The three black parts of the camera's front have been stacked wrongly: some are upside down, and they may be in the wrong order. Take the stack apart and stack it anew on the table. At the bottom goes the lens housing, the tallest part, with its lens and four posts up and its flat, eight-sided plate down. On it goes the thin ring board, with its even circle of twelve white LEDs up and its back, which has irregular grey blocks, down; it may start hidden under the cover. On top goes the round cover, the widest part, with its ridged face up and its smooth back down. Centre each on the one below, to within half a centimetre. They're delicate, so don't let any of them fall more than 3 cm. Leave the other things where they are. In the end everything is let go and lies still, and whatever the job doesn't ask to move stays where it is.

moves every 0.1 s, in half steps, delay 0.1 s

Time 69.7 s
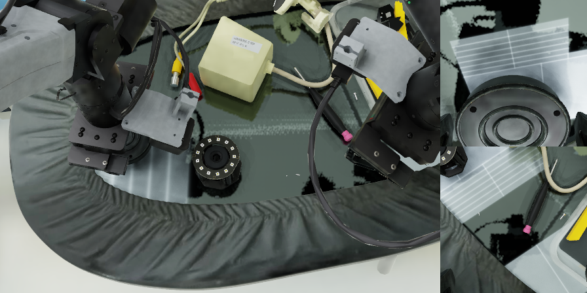C567 R529648319465591521552500585097 L456676326499600499480499402091

hold
hold
L503500499501500498495
L503500499501500498495
L501500498500500500494
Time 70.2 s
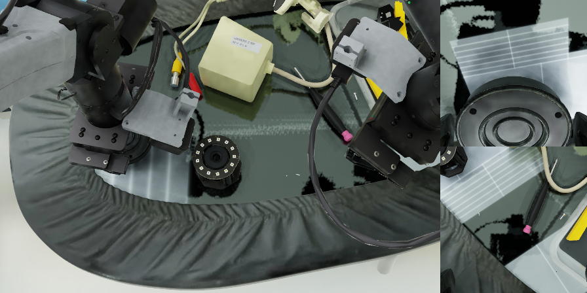C567 R529648319465591521552500585097 L456676326499600500480499402086

L503498499500500500494
L502498501500500500494
L502498501500500500494
L502498501500500500494
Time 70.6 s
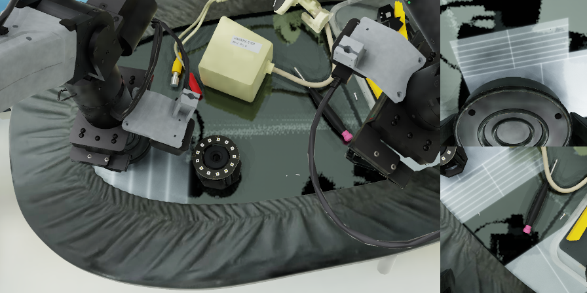C567 R529648319465591521552500585097 L456676326499600500480499402077

L502498501500500500494
L502498501500500500494
L502498501500500500494
L502498501500500500494
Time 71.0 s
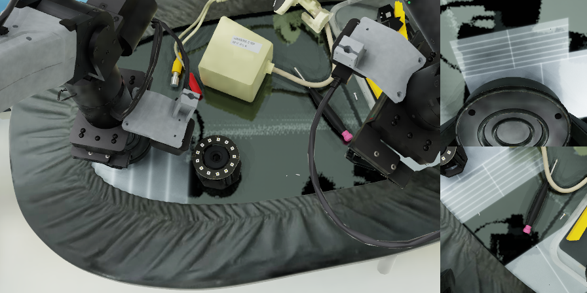C567 R529648319465591521552500585097 L456676326499600500480499402070

L502498501500500500494
L502498501500500500494
L502498501500500500494
L502498501500500500494
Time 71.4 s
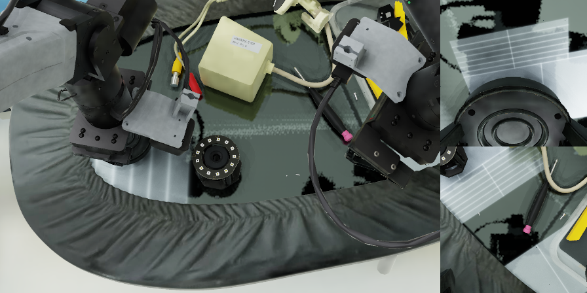C567 R529648319465591521552500585097 L456676326499600500480499402063

L500498500500500500495
L500498500501500498495
L500468500501500498507
L500440500
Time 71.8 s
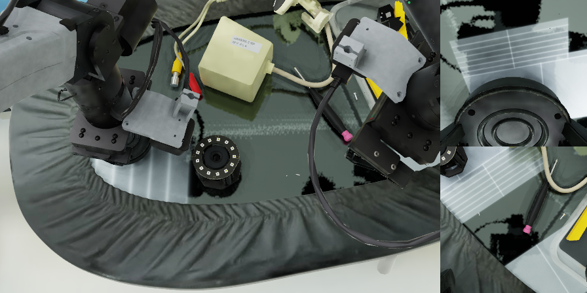C567 R529648319465591521552500585097 L456676326499600499480499402063

L514410496
L527392490
L547406476
L565428461
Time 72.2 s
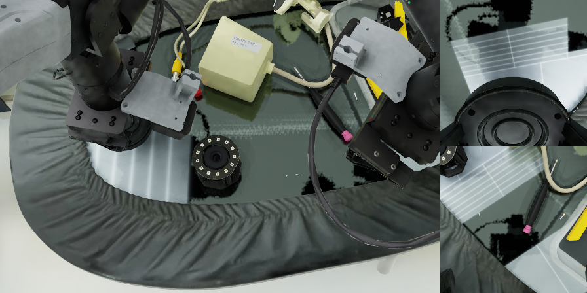C567 R529648319465591521552500585097 L460664327499600501479500402063

L548460462
L542470466498494499500
L538474475500492500500
L542472483503492499500
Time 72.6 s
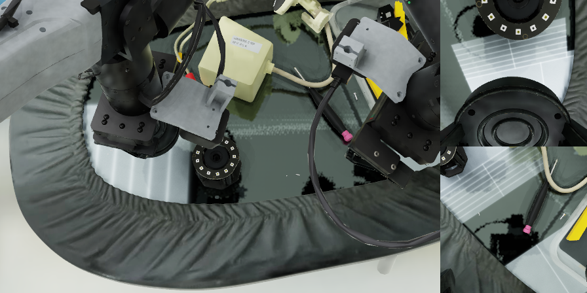C567 R529648319465591521552500585097 L468660322498600499478499403063

L534478487503494499500
L526486488500494500500
L519492490500492500500
L522494491
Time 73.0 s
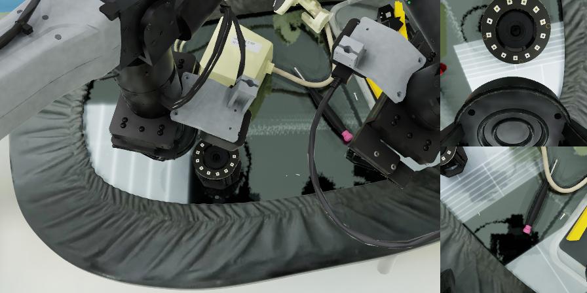C567 R529648319465591521552500585098 L473657320499600500478500402063

L522494491
L522492491
L519492494
L519492494
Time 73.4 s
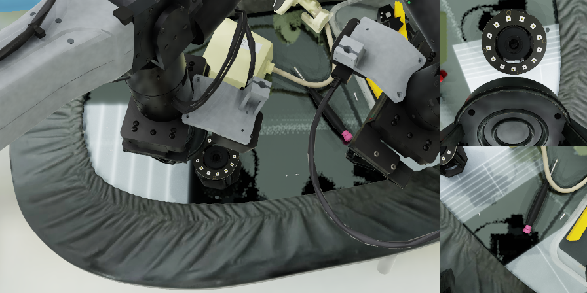C567 R529648319465591521552500585098 L476657319499600500479500402063

L519494494
L512496496
L507496498
L503496499
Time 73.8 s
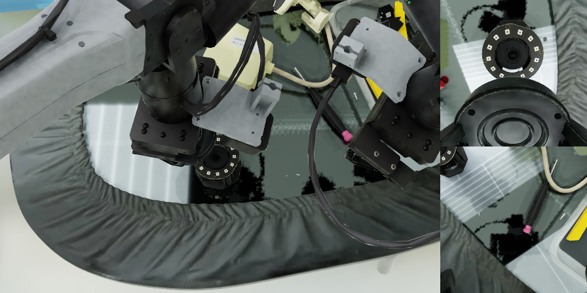C567 R529648319465591521552500585098 L478656318499600500479500402063

L504496501
L504496501
L504496501
L504498501
L502498501
L504498501
L504498501
L504498501
L504498501
L504496501
L502496501
L502498501
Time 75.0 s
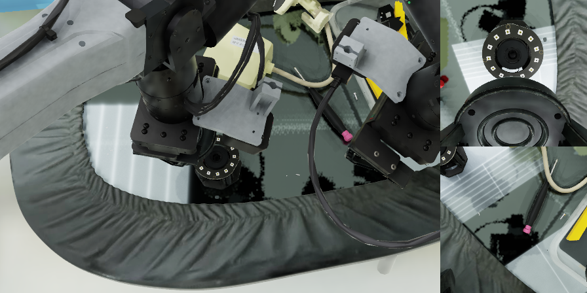C567 R529648319465591521552500585098 L478656318499600500480500402063

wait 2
L518508496
L532518492
L534520495
L532522499
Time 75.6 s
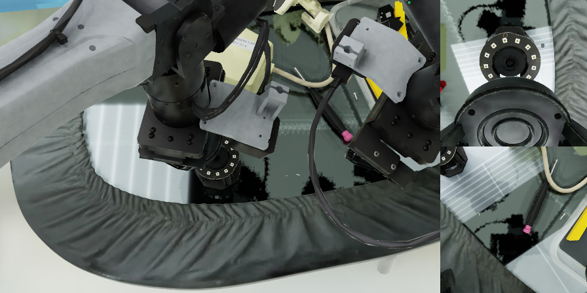C567 R529648319465591521552500585098 L482659316498600499479498402063

L528518504
L526518505
L524516504
L516516503
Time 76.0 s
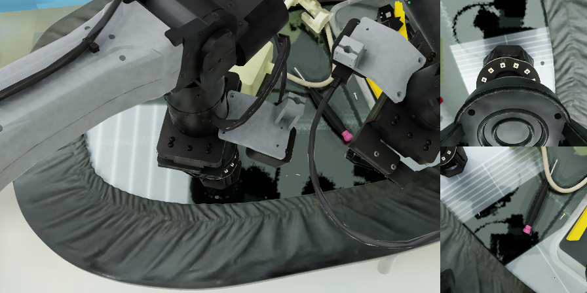C567 R529648319465591521552500585098 L485661316498600499480499402063

L509516505
L505520504
L502524501
L499526497
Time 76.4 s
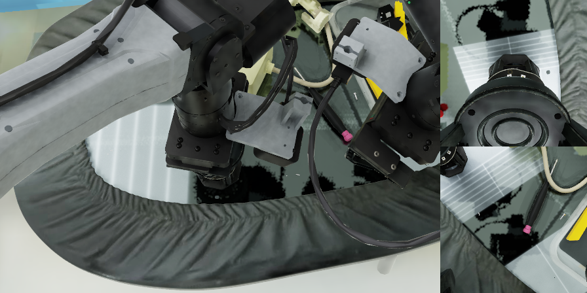C567 R529648319465591521552500585098 L486662317500600501480501402063

L499524497
L501518498
L501514498
L499512497
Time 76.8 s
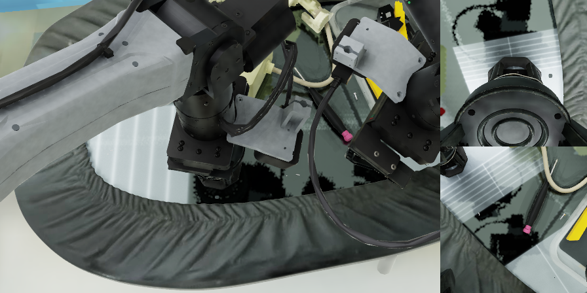C567 R529648319465591521552500585098 L486664317500600501481501402063

L497512497
L498512495
L498512495
L498510495
L498510495
L498510495
L498510495
L498510495
L497510497
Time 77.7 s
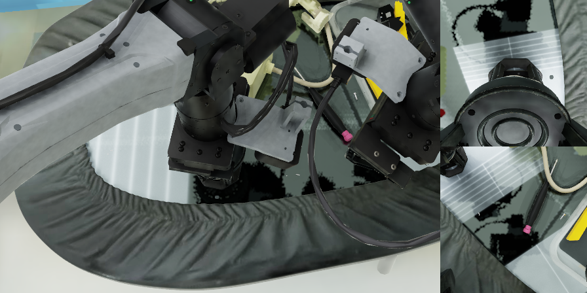C567 R529648319465591521552500585098 L486665317499600501481500402063

L499506497
hold
hold
hold
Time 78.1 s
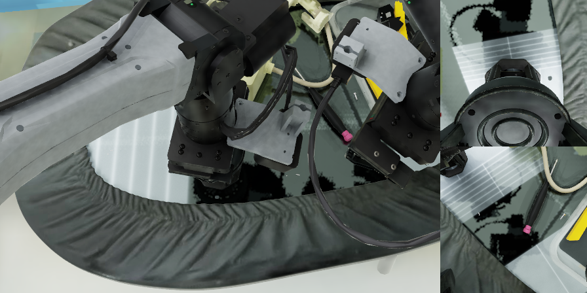C567 R529648319465591521552500585098 L486665316499600500481500402063

L500504500
L500508500
L499508502
L499506502
hold
L499500502
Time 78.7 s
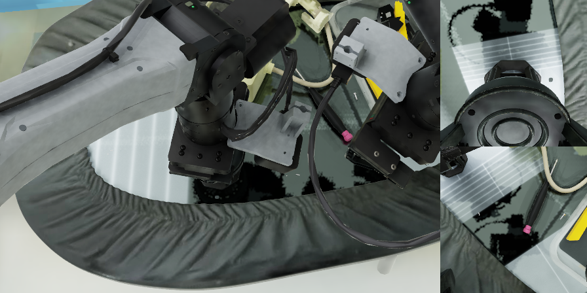C567 R529648319465591521552500585098 L486666316499600500481500402063

L500500500500502500527
L499500502500502500527
L500500500500502500516
hold
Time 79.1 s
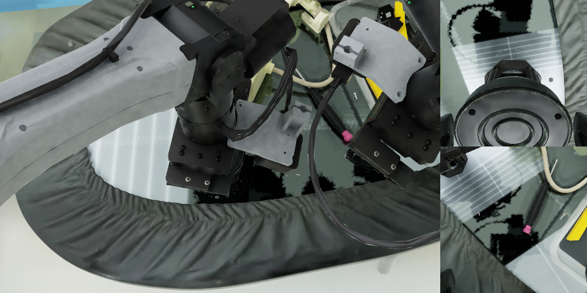C567 R529648319465591521552500585098 L486666316499600500481500402089

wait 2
L498480499
L500458500
L500438500
L501420503
L498408499500500500509
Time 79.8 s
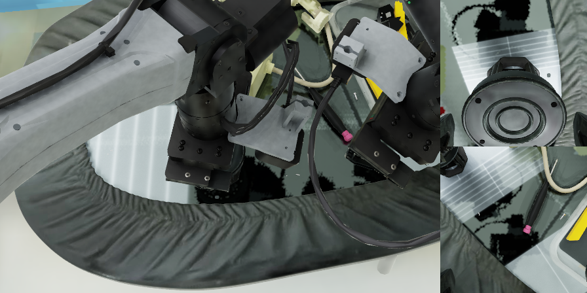C567 R529648319465591521552500585098 L487661317500600501481501402089

L493398495497500501509
L492420493497500501505
L487452489
L483482483494500504500
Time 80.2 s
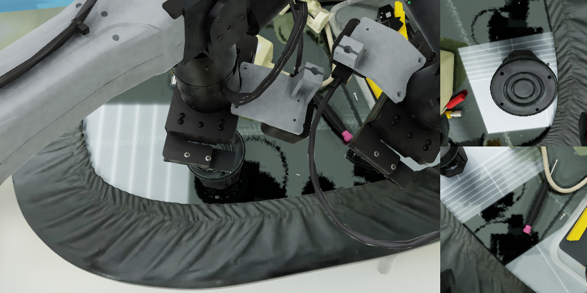C567 R529648319465591521552500585098 L488650318500600502481502402097

L487488489
L492488493
L493488495
L495488496
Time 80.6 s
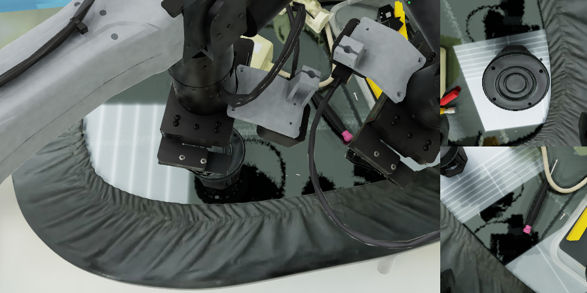C567 R529648319465591521552500585098 L487650317499600500481500402097

L495488496
L495488496
L495488496
L495488496
L497488497
L498488499
L500488500
L500488500
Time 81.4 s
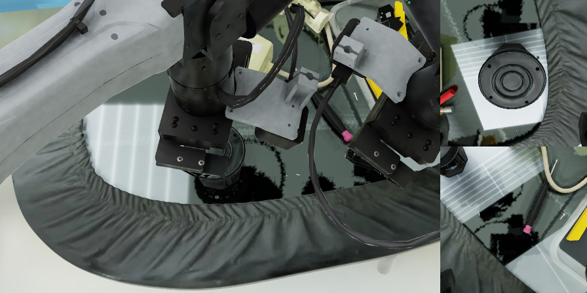C567 R529648319465591521552500585098 L486650316498600499481498402097

L502488501
L502488501
L501488503
L501488503
L501488503
L502488501
L502488501
L502488501
L502488501
L502488501
L502488501
L502490501
L502492501
L502496501
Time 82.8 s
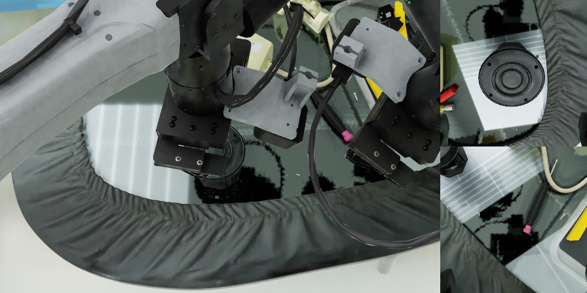C567 R529648319465591521552500585098 L486648316499600500481499402097

hold
hold
hold
hold
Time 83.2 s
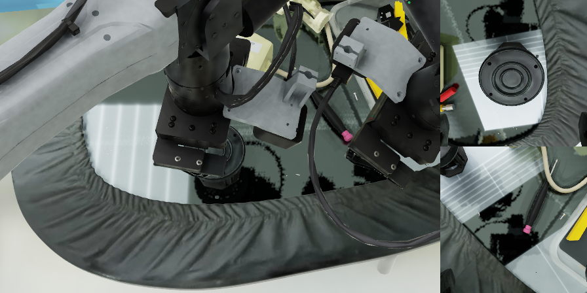C567 R529648319465591521552500585098 L486648316499600500481499402097

hold
hold
hold
hold
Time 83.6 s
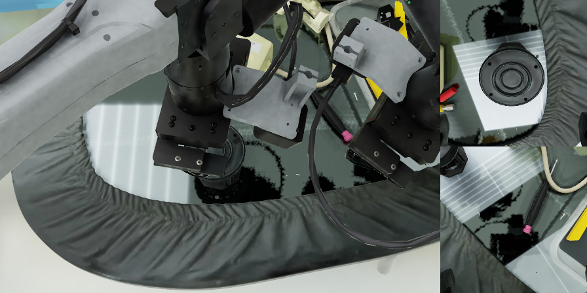C567 R529648319465591521552500585098 L486648316499600500481499402097

done
